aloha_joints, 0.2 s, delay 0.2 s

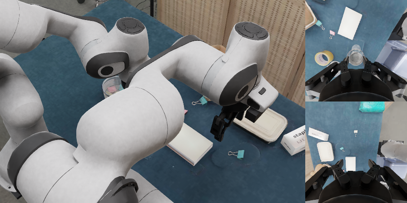R joints 1 -40 1 -153 0 112 45, 330 -244 304, -2 -2 -100, -100 -3 2, 85. L joints -12 -32 -27 -163 -19 133 -2, 273 49 188, 1 0 -100, -91 -42 -1, 47. Camera -255 -526 1178, 45 43 -78, 69 -72 0
[-0.207, -0.555, -0.477, -2.852, -0.333, 2.328, -0.043, 0.55, 0.016, -0.702, 0.017, -2.667, -0.007, 1.948, 0.782, 1.00]

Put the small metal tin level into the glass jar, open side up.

[-0.203, -0.532, -0.476, -2.841, -0.332, 2.330, -0.041, 0.08, 0.016, -0.702, 0.017, -2.667, -0.007, 1.948, 0.782, 1.00]
